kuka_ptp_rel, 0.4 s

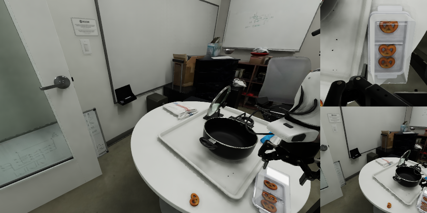R joints 8 30 2 -148 12 176 -99, 393 52 125, -3 0 -100, -99 -10 3, 89. Camera 476 533 532, 62 -63 -47, -71 -70 -1

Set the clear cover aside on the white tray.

PTP_REL {A1 -0.77, A2 -0.01, A3 0.42, A4 0.02, A5 -0.37, A6 -0.12, A7 -0.09}
